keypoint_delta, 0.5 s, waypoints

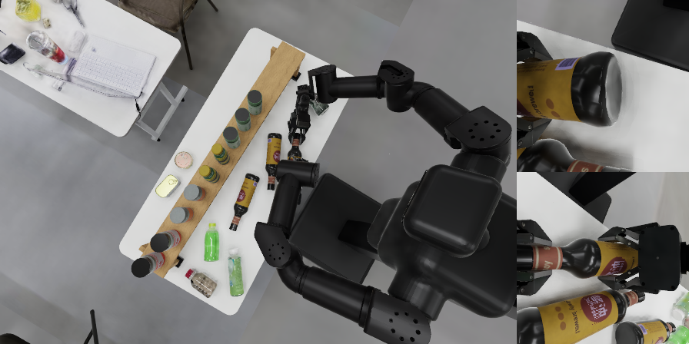R 168 1088 294, -7 71 -70, -99 1 11, 30. L 155 1097 178, 3 97 24, -99 0 11, 62. Camera 1124, 0 99 14, 100 0 0

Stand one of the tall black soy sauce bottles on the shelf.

R472324459463562603509550582 L522433476453429576402453614
